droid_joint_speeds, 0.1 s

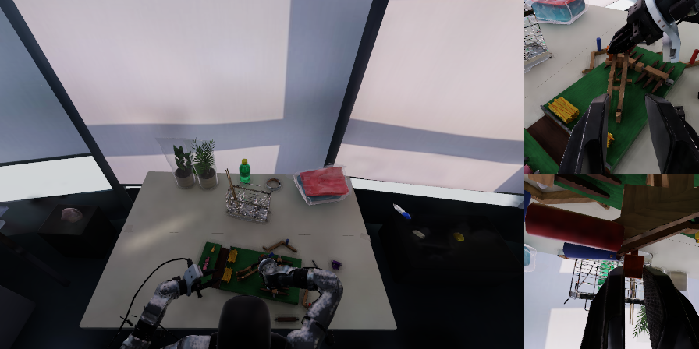R joints -93 -52 98 -20 -60 -6 53, 344 -40 117, 70 18 -69, -34 93 -10, 13. L joints 12 69 21 -31 -61 24 -45, 237 124 188, 47 -85 -26, -88 -48 0, 27. Camera -104 -17 1073, 69 -1 -73, 2 -100 3

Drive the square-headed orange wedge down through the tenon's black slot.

[0.00, 0.00, 0.00, 0.00, 0.00, 0.00, 0.00, 1.00, 0.00, 0.00, 0.00, 0.00, 0.00, 0.00, 0.00, 0.67]
